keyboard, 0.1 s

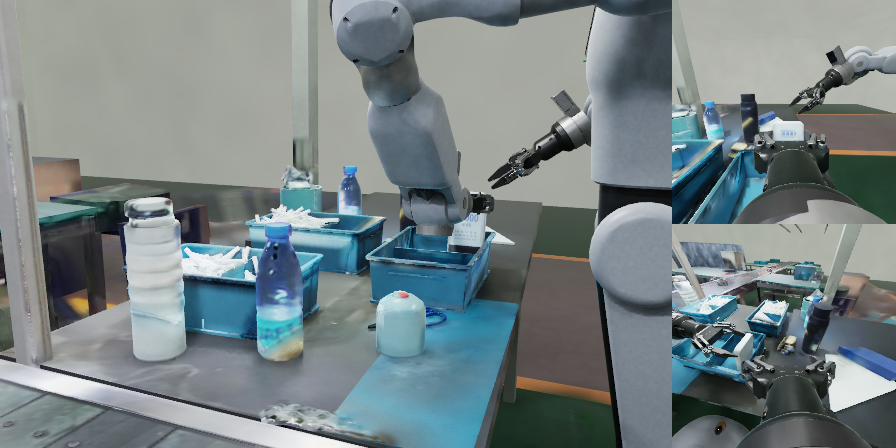R 343 181 1350, -80 58 15, 17 -3 99, 102. L 273 204 1235, 38 15 91, 92 0 -38, 74. Camera 352, 0 20 98, 100 0 0

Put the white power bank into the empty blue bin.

L> d1 f2 x41
